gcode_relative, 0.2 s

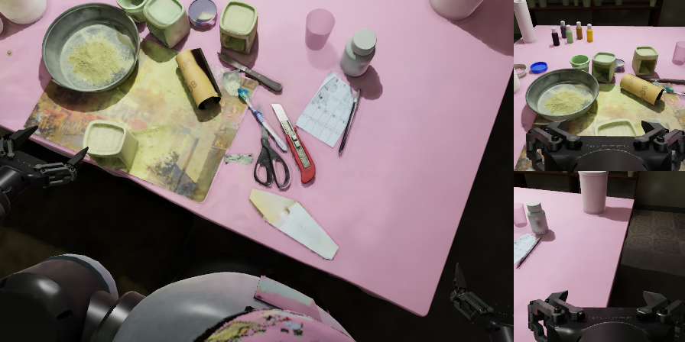R 298 -331 163, 79 20 -58, 25 -97 0, 103. L 199 467 191, 81 2 -59, 2 -100 -1, 103. Camera 116 37 977, 21 10 -97, 41 -91 0

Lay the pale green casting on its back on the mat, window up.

T2 G91 G1 X-15.2 Y-14.0 Z-19.2 A0.4 B0.0 C4.4 S103.2
